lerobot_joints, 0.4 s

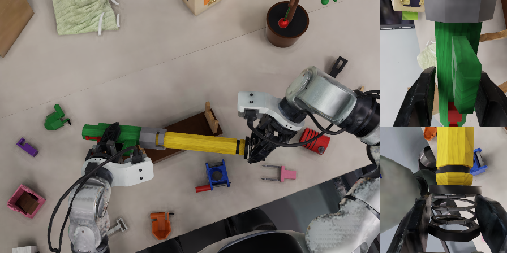R joints -70 -72 49 -11 63 79 69, 207 -111 166, -24 61 -76, 75 -38 -54, 41. L joints -16 33 5 -29 42 -2 -70, 326 122 151, 75 -40 -52, -50 17 -85, 30. Camera 66 65 940, 28 -10 -96, -33 -94 0
{"right_j1.pos": -69.9, "right_j2.pos": -72.0, "right_j3.pos": 49.0, "right_j4.pos": -11.1, "right_j5.pos": 62.7, "right_j6.pos": 78.8, "right_j7.pos": 69.0, "right_grip.pos": 52, "left_j1.pos": -15.5, "left_j2.pos": 32.9, "left_j3.pos": 4.6, "left_j4.pos": -29.0, "left_j5.pos": 42.3, "left_j6.pos": -1.9, "left_j7.pos": -70.3, "left_grip.pos": 38}

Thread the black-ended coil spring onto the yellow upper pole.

{"right_j1.pos": -71.5, "right_j2.pos": -70.2, "right_j3.pos": 50.0, "right_j4.pos": -9.7, "right_j5.pos": 64.5, "right_j6.pos": 79.3, "right_j7.pos": 66.8, "right_grip.pos": 46, "left_j1.pos": -15.5, "left_j2.pos": 32.9, "left_j3.pos": 4.6, "left_j4.pos": -29.0, "left_j5.pos": 42.4, "left_j6.pos": -1.9, "left_j7.pos": -70.3, "left_grip.pos": 0}
